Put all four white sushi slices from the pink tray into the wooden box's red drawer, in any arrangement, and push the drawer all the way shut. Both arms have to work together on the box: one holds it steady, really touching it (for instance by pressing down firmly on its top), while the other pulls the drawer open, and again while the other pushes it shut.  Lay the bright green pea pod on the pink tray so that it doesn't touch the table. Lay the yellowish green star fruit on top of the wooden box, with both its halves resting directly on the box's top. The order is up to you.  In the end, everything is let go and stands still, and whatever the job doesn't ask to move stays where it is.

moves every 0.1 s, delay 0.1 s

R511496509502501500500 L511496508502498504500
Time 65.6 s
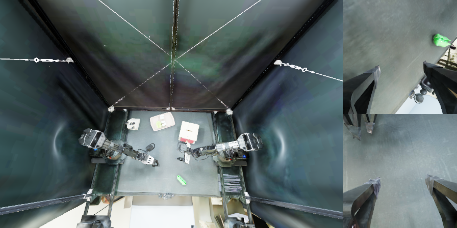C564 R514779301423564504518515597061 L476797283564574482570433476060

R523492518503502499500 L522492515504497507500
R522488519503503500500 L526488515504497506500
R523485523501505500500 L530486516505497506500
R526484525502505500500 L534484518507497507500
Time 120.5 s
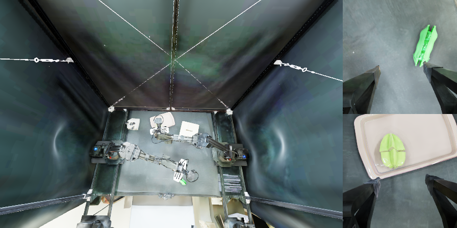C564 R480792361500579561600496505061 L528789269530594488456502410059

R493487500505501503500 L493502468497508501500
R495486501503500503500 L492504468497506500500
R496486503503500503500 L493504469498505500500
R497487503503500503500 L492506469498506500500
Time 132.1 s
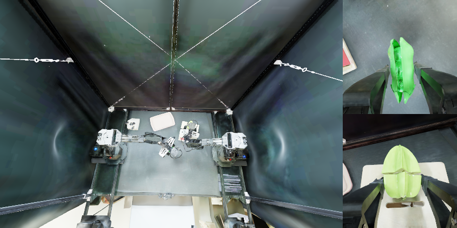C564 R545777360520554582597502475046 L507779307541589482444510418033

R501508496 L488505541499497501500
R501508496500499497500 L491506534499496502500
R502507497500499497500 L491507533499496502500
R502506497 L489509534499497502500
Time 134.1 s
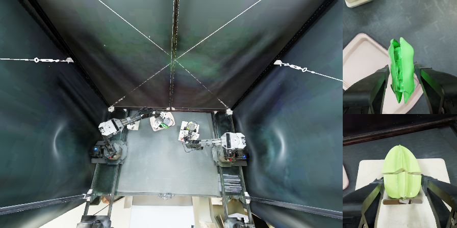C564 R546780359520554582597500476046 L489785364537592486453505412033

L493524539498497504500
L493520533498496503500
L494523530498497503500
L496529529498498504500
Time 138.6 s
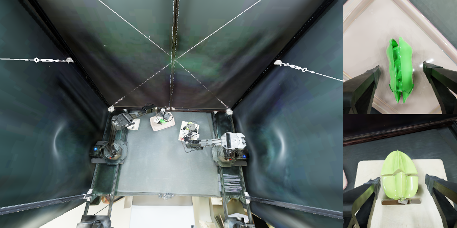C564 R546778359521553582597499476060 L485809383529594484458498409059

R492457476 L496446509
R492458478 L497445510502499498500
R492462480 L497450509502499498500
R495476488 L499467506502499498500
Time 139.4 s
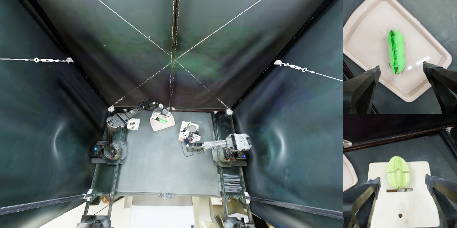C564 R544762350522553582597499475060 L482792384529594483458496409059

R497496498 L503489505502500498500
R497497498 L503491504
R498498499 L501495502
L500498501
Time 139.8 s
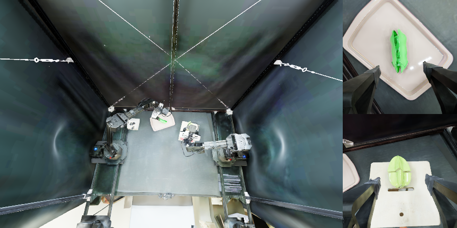C564 R543761349521553582597500476060 L482790385530594484458498409059

L501498501
L501498500
hold
hold
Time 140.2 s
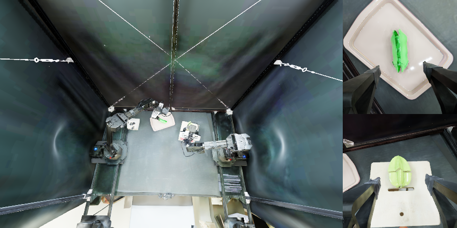C564 R543761349521553582597500476060 L482789385530594485458499409059

hold
hold
hold
hold
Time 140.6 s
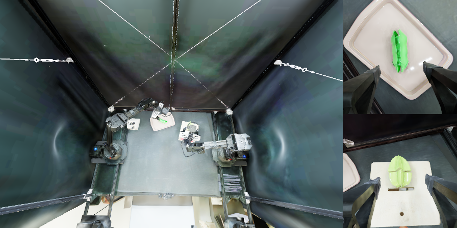C564 R543761349520553582597500476060 L482789385530594485458499409059

hold
hold
hold
hold
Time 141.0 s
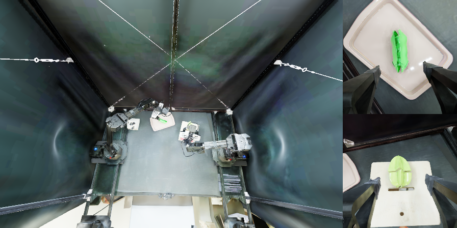C564 R543761349520553582597500476060 L482789385530594485458499409059

hold
hold
hold
hold
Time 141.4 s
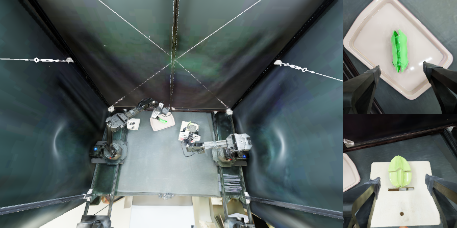C564 R543761349520553582597500476060 L482789385530594485458499409059

done
